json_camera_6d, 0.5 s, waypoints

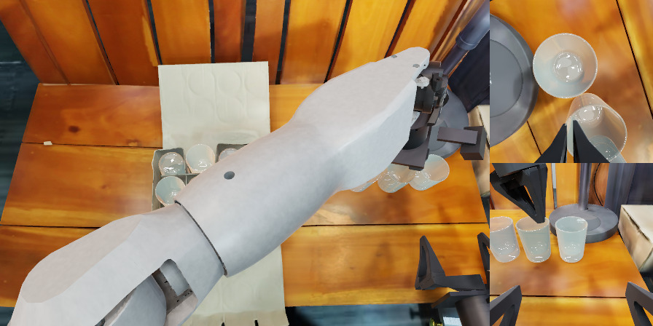R 327 125 624, -6 -83 56, 100 -5 4, 89. L 267 -7 669, 30 42 86, -32 89 -33, 5. Camera 693, 1 -36 -93
{"right": {"position": [0.327, 0.125, 0.624], "rotation": [0.004, -0.562, -0.827, 0.998, -0.046, 0.037], "gripper": 0.089}, "left": {"position": [0.267, -0.007, 0.669], "rotation": [0.900, 0.176, -0.400, -0.320, 0.889, -0.328], "gripper": 0.005}}

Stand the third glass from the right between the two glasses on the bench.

{"right": {"position": [0.327, 0.124, 0.624], "rotation": [0.004, -0.569, -0.823, 0.998, -0.047, 0.038], "gripper": 0.090}, "left": {"position": [0.269, -0.009, 0.673], "rotation": [0.899, 0.177, -0.401, -0.319, 0.893, -0.319], "gripper": 0.025}}
